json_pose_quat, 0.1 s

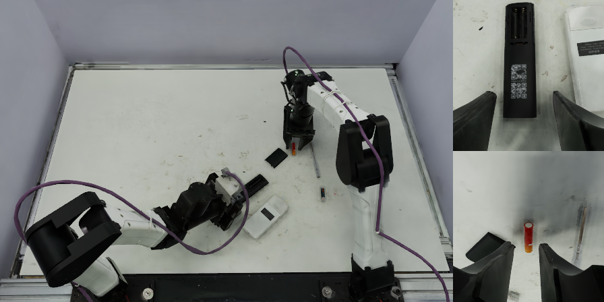R 421 -182 27, 8 1 -100, -10 -99 -2, 27. L 230 13 39, 55 -69 -47, -79 -62 -2, 65. Camera -153 26 947, 51 0 -86, -1 -100 0
{"right": {"position": [0.421, -0.182, 0.027], "rotation": [0.006, -0.998, 0.051, -0.040], "gripper": 0.027}, "left": {"position": [0.230, 0.013, 0.039], "rotation": [0.217, 0.770, -0.379, 0.465], "gripper": 0.065}}

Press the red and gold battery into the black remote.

{"right": {"gripper": 0.026}, "left": {"position": [0.237, 0.012, 0.046], "rotation": [0.234, 0.757, -0.367, 0.487], "gripper": 0.064}}
